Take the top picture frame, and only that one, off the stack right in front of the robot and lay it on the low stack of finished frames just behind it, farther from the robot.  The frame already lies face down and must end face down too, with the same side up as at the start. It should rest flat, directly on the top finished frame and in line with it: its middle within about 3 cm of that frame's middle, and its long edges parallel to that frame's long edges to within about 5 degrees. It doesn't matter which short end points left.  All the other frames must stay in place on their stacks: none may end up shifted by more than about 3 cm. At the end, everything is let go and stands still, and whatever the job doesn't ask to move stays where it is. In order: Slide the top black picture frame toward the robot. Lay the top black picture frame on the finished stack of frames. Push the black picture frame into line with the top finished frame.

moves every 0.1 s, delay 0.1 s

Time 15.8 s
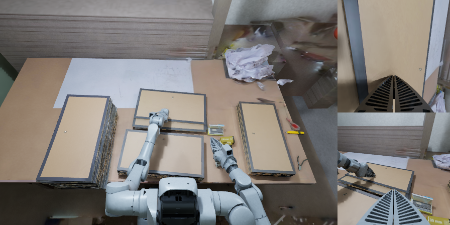C558 R576776376475542587596500528000e606744218 L508831458523571566506431572000e457763322

L499483502500500500500
L499478501
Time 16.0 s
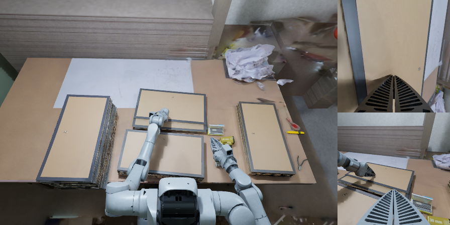C558 R576776376475542587596500528000e606744218 L508829458523572566506431572000e457763322

L499475502
L499483503
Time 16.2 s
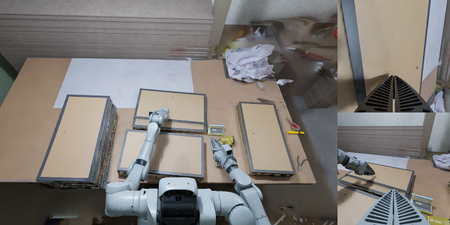C558 R576776376475542587596500528000e606744218 L508825458523572566506432573000e457763322

L500493502
L499497502
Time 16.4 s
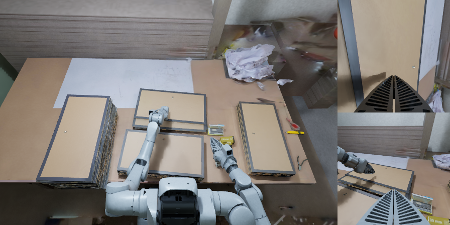C558 R576776376475542587596500528000e606744218 L508823458523572566506431573000e457763322

L500497502
L500497502
L500497501
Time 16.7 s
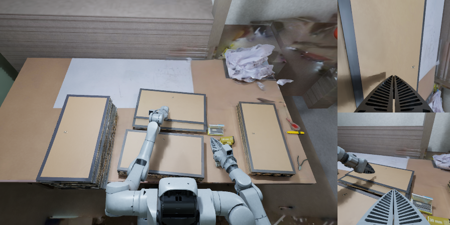C558 R576776376475542587596500528000e606744218 L508822458523572566506431572000e457762322

hold
hold
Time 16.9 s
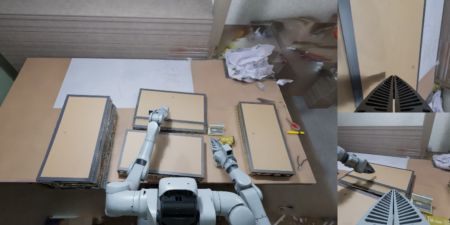C558 R576776376475542587596500528000e606744218 L508822458523572566506431572000e457762322

hold
hold
